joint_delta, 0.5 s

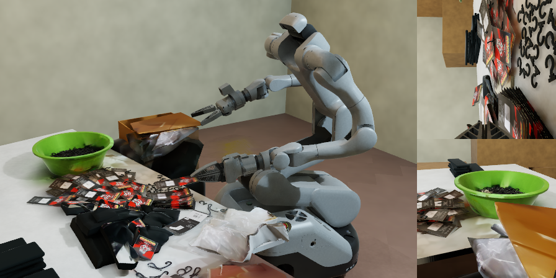R joints -127 2 8 -162 5 -16 6, 345 -256 170, 94 1 -35, 1 -100 1, 119. L joints 87 20 12 -123 79 13 0, 508 175 88, 98 -13 -14, -14 1 -99, 1. Camera 1026 1745 842, -32 -88 -34, -94 34 0

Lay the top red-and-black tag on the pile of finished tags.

L480493513508510505490499
